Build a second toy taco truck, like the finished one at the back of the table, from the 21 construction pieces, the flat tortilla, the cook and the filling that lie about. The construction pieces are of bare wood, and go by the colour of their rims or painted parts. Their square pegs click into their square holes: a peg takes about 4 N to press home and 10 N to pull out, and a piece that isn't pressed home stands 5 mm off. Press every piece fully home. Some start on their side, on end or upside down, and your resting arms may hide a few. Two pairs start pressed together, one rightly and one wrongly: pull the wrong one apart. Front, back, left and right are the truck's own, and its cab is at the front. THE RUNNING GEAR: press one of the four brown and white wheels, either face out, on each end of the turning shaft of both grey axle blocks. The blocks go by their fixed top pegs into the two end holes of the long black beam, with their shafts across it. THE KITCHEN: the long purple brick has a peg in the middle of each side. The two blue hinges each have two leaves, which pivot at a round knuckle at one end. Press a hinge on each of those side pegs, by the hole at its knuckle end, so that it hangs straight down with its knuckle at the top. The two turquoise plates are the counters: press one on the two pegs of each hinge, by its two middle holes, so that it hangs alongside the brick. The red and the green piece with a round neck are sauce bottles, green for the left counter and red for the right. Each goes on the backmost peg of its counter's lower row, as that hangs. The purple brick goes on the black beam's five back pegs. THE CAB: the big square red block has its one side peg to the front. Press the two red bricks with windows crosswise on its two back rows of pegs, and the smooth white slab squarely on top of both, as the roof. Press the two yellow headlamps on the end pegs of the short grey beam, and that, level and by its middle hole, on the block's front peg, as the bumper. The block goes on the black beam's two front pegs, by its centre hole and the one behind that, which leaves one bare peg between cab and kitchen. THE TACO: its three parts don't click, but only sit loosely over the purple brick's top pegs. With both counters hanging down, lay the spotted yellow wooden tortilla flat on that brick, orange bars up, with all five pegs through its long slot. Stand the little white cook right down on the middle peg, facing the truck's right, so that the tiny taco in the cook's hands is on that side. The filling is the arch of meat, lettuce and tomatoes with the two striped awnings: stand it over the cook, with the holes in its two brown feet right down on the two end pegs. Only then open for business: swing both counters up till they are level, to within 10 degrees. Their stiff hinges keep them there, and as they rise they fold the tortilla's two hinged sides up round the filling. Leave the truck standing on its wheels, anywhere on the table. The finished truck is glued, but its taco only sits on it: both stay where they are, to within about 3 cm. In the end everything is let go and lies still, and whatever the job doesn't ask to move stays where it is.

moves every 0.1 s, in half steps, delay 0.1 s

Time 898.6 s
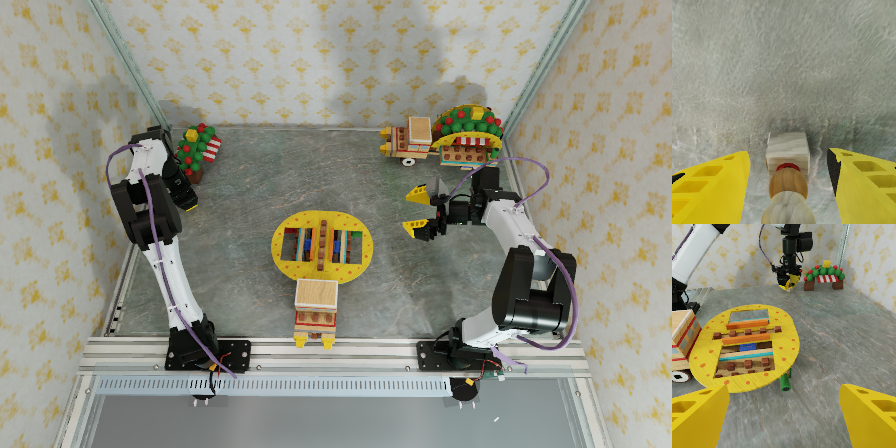C561 R544689365405526520521503598074 L391735403501600500440500580052

hold
L500500500499500498460
L500500500499500498460
L500500500500500500467
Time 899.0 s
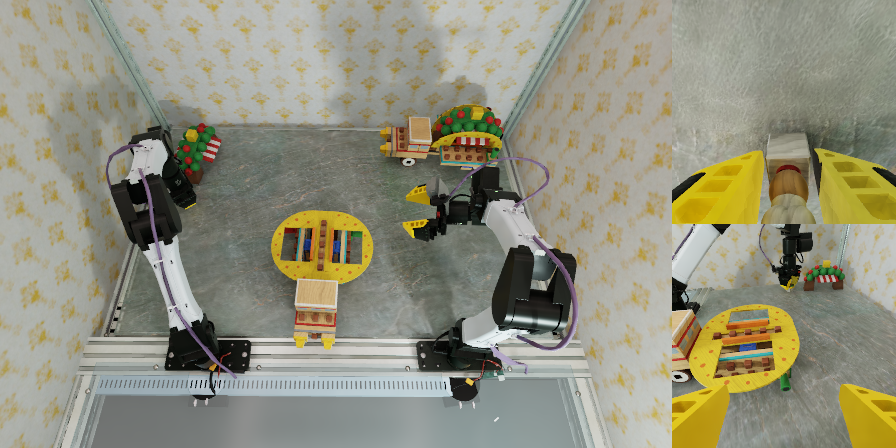C561 R544689365405526520521503598074 L391735403501600500440500580029

L501498502500500500475
L501498502500500500475
L500498500500500500475
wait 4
L500484500
L501468502
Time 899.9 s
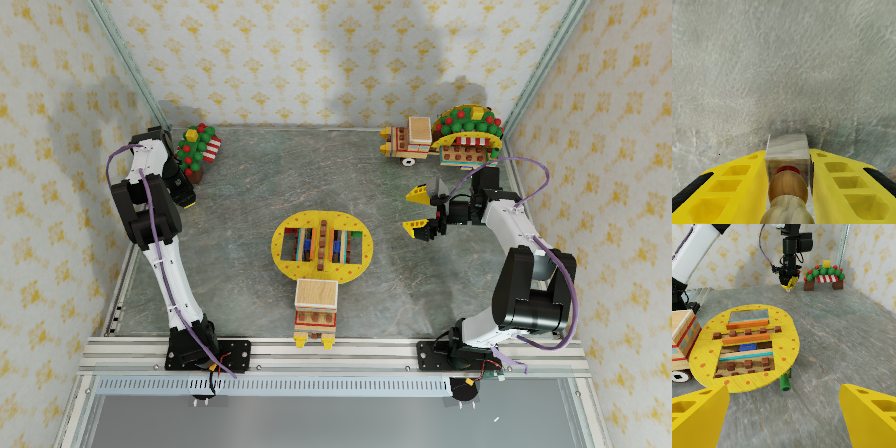C561 R544689365405526520521503598074 L391735403501600500440500580025

L502454499
L503444492
L513448460
L525450431494500496490
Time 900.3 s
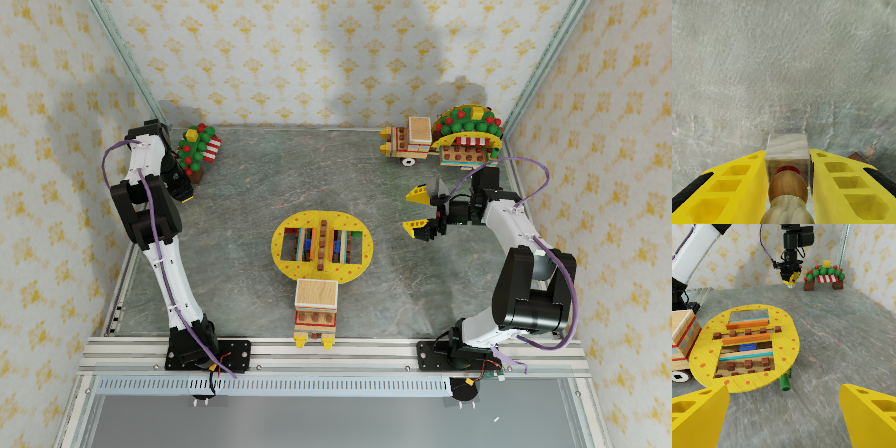C561 R544689365405526520521503598074 L390730405500600502440498580025

L534442410
L523430442
L527424476514516503490
L536436493514532503490
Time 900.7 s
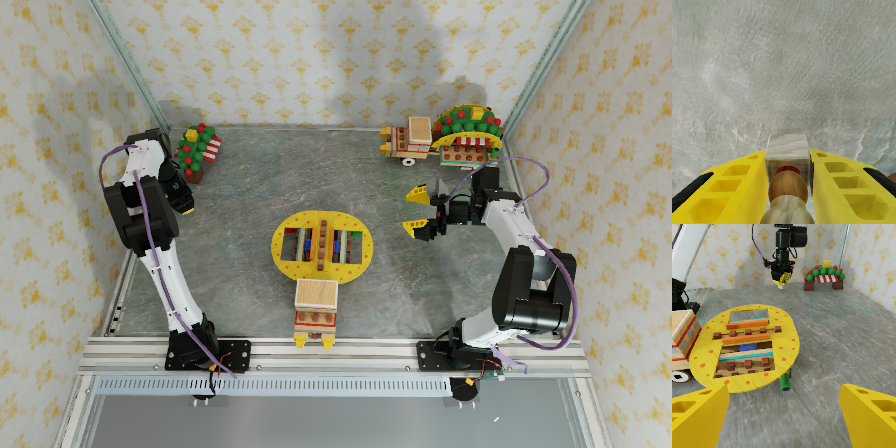C561 R544689365405526520521503598074 L394727393502600495441506580025

L548452491510546502490
L552454493509554501490
L548450495509556501490
L545446494511556500490
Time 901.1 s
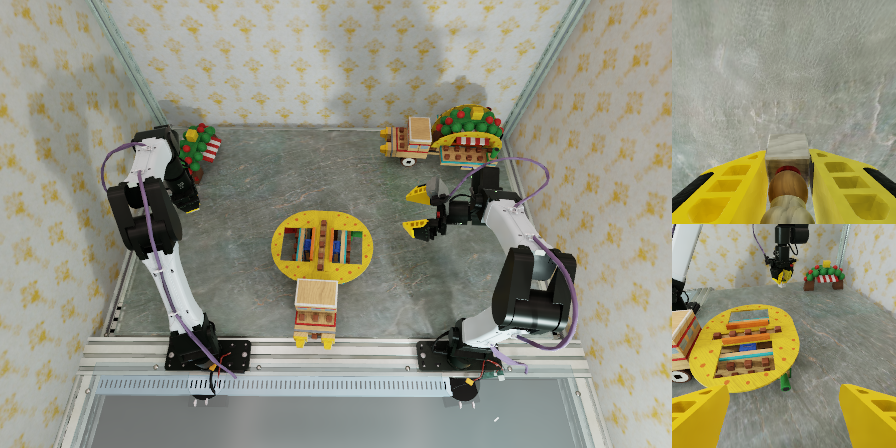C561 R544689365405526520521503598074 L401724393502600495459505591025

L547446489509556501490
L550446485506556500490
L551448483506556500490
L550450479504556500490
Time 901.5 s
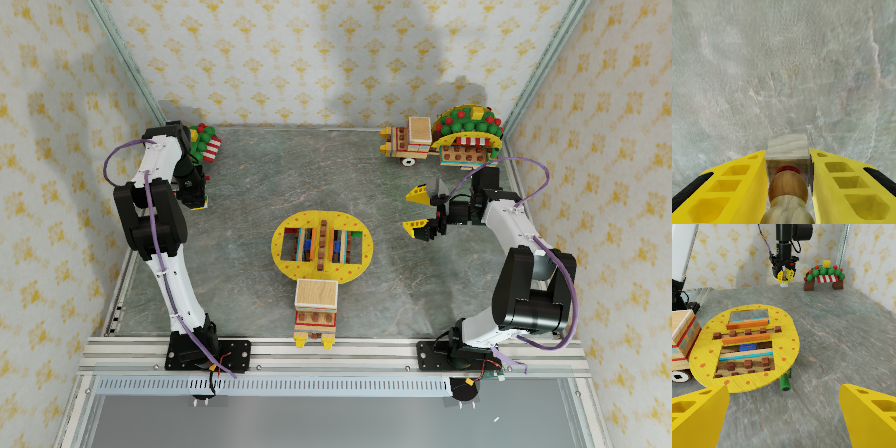C561 R544689365405526520521503598074 L408721393501600497486503599025

L550450474504558500490
L551450472504558498490
L550450470502558499490
L550452470502556499490
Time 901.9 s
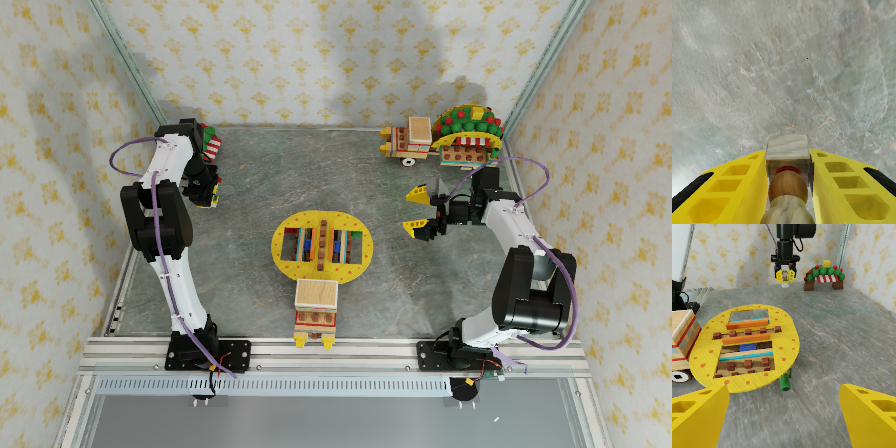C561 R544689365405526520521503598074 L416719393501600498514502599025

L550452468502556499490
L549452466502556499490
L549452466502556499490
L548454465502558499490
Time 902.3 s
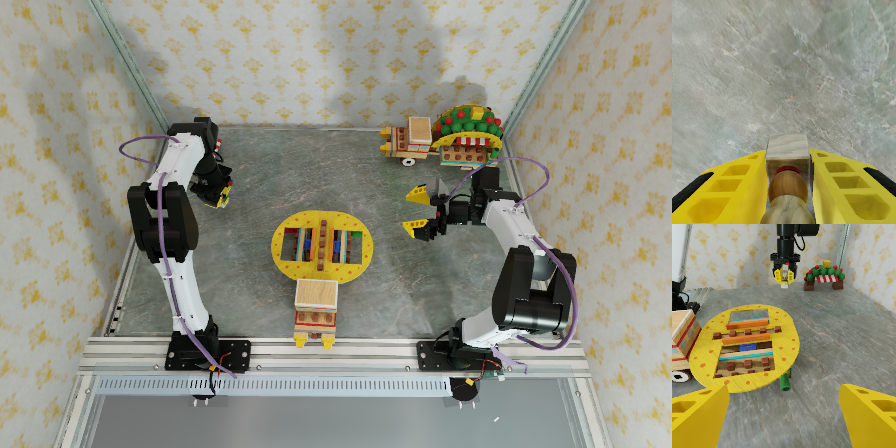C561 R544689365405526520521503598074 L424717391501600497541502591025

L548454465502558499490
L547456463502558499490
L546454461504556498490
L545456462504556498490
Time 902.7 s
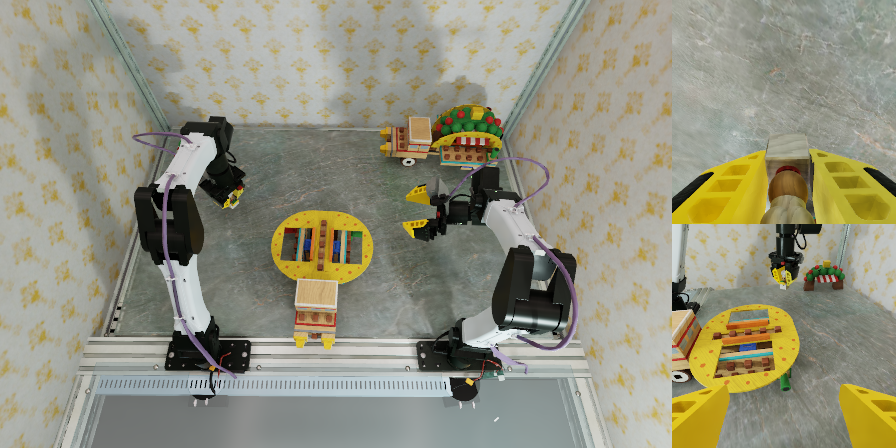C561 R544689365405526520521503598074 L432714389501600496565502576025

L544454460504556498490
L545456462504556498490
L544458460502556499490
L544458460502556499490
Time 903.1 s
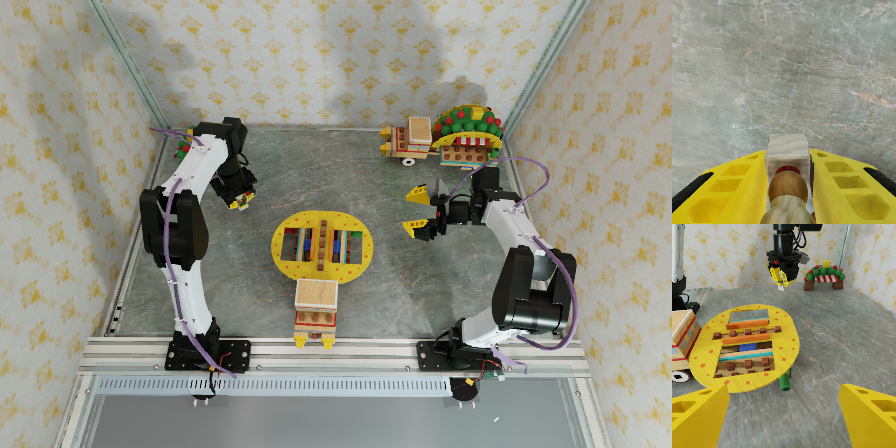C561 R544689365405526520521503598074 L440712386501600496584501555025

L541458459502556499490
L539458459504556498490
L539456458504556498490
L536458457504558498490
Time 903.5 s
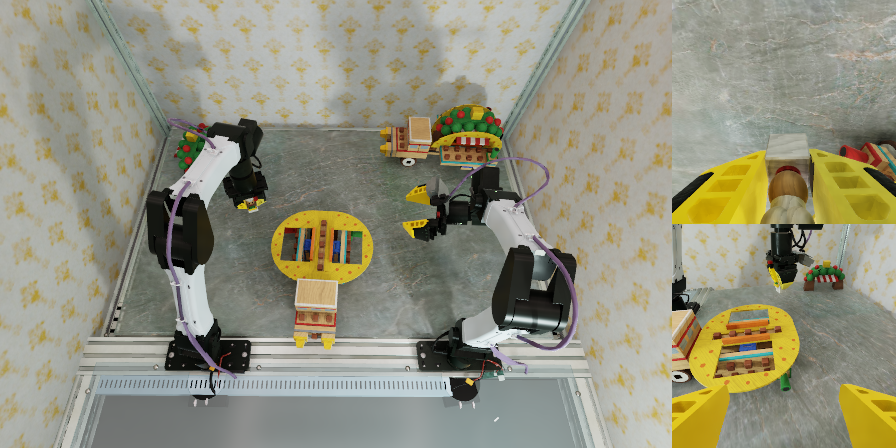C561 R544689365405526520521503598074 L447710382501600496596501529025

L538460456504558498490
L535460455504558498490
L535460455504556498490
L533460456504556498490
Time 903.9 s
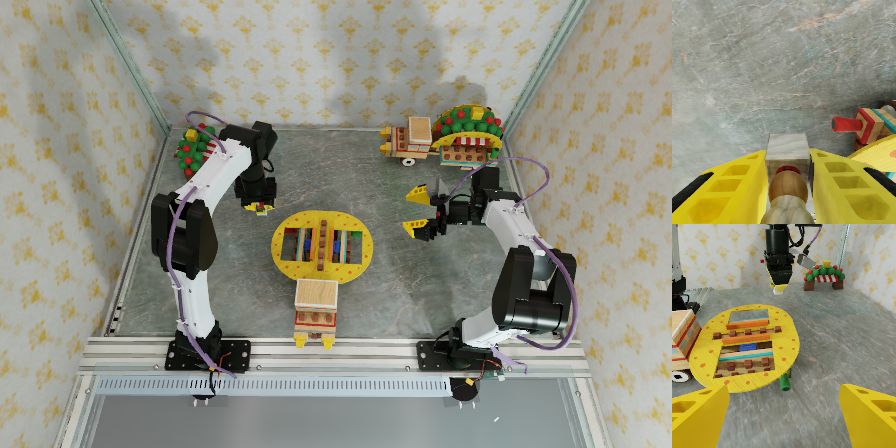C561 R544689365405526520521503598074 L454708378500600496600500500025

L533462454504556498490
L531462454502556499490
L530464453502556499490
L528462453502556499490
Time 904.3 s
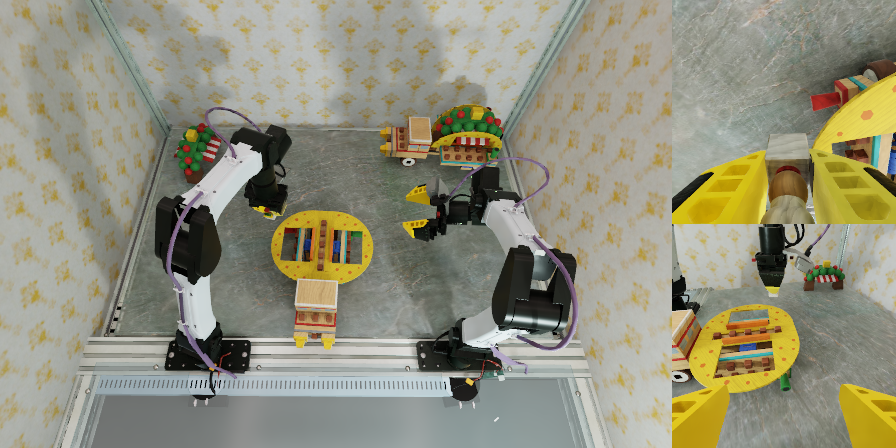C561 R544689365405526520521503598074 L461707374499600495596499473025

L529460455504556498490
L526460454506556498490
L526460454506556498490
L524460455506556498490
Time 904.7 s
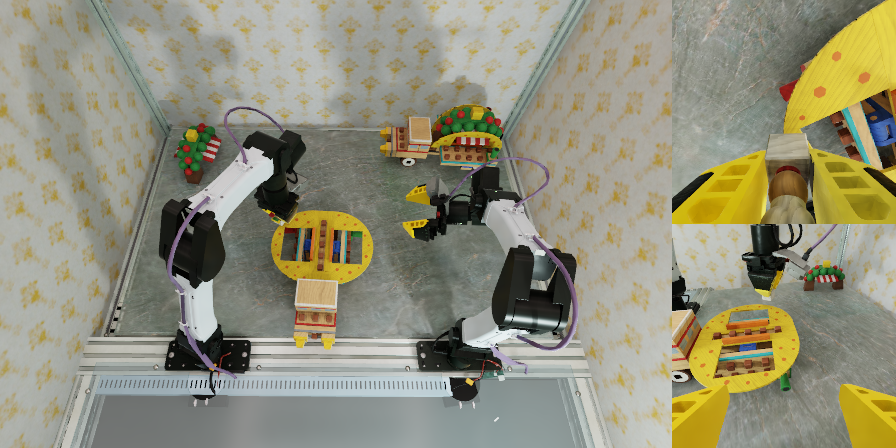C561 R544689365405526520521503598074 L467706370499600495585498447025

L523464456504556498490
L520466455504556498490
L520466455504558498490
L520464455504558498490
